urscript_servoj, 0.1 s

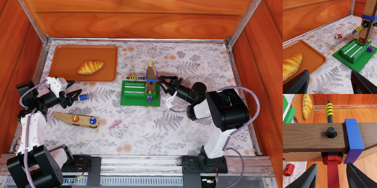R joints 13 106 27 80 -46 -89, 362 -110 156, 54 84 0, 0 0 100, 39. L joints 25 60 33 -12 68 39, 287 268 211, 66 -71 -24, -74 -67 -2, 51. Camera -146 5 957, 48 -2 -88, 0 -100 3
servoj([0.2211, 1.8465, 0.4700, 1.3916, -0.8067, -1.5551]) # right
rq_move(144) # right
servoj([0.4411, 1.0500, 0.5678, -0.2037, 1.1875, 0.6727]) # left
rq_move(111) # left

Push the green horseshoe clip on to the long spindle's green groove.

servoj([0.2049, 1.8380, 0.4538, 1.3964, -0.8201, -1.5546]) # right
rq_move(141) # right
rq_move(110) # left
